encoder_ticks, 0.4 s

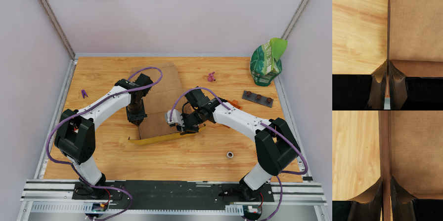R joints 37 93 63 -38 -34 -58, 235 -41 81, -9 63 -77, 98 19 3, 14. L joints -30 100 78 -62 -9 -41, 272 153 92, 15 7 -99, 21 -98 -4, 2. Camera -162 10 956, 50 2 -87, 1 -100 -1
2465,3108,2764,1621,1664,1392,14,1707,3183,2931,1341,1951,1579,2

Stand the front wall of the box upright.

2457,3105,2769,1610,1624,1390,13,1707,3183,2931,1341,1951,1579,0
